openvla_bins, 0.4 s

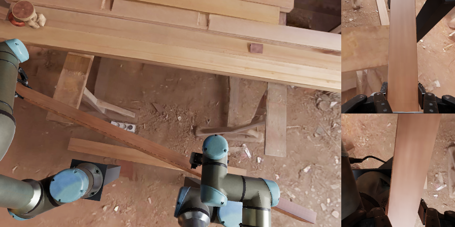R 178 250 943, 15 48 86, 27 -86 43, 49. L -638 -93 1002, 17 49 85, -38 83 -40, 48. Camera 1863, 8 -19 -98

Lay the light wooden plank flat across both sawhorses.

127 128 128 129 128 128 19 128 129 135 127 128 127 19
